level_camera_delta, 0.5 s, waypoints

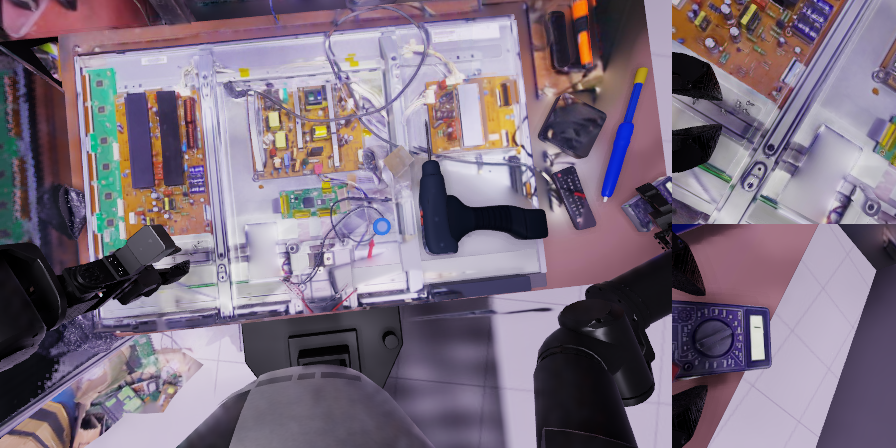R 766 781 64, 46 82 34, 59 1 -81, 86. L -307 707 -50, 19 97 14, 59 0 -81, 23. Camera 760, 2 100 3, 100 -2 0

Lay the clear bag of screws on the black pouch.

R468422507504495496460 L500500500500500500499
